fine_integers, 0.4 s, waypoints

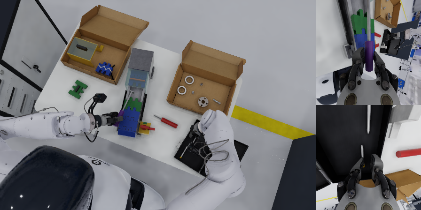R 417 -305 24, -18 18 -97, 17 98 15, 19. L 339 62 152, 50 -59 -63, 5 -71 70, 24. Camera 174 -186 1321, 24 9 -97, 36 -93 1
41737,-30468,2414,-2275,-29290,-2401,1901,33858,6209,15248,23067,3130,6001,2369

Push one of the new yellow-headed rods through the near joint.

41468,-31431,3614,-2290,-29270,-2373,2000,33943,6223,15222,23102,3163,6028,764
